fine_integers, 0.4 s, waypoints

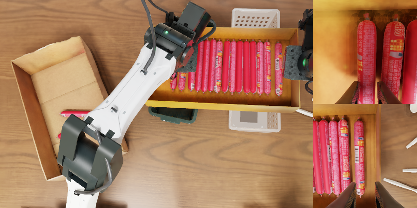R 386 -255 198, 33 -1 -94, -6 -100 -1, 20. L 430 19 114, 26 2 -96, -6 -100 -4, 20. Camera 144 -3 875, 21 9 -97, 2 -100 -9
38631,-25466,19803,-30926,1022,-5336,2031,42963,1947,11368,-30817,1077,-4136,1979

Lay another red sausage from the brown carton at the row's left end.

38631,-25467,19805,-30924,1022,-5365,1952,42118,1942,17341,-30911,1610,-5247,2004
